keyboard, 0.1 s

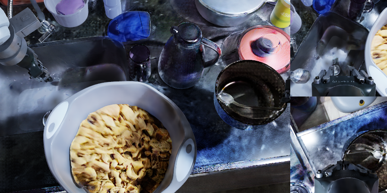R 359 780 326, -7 99 13, -97 -10 21, 5. L -269 797 413, 14 98 16, 60 4 -80, 35. Camera 1168, 0 92 40, 100 0 0

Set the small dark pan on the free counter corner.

R> d6 f13 x5 L> a3 f13 s2 q2
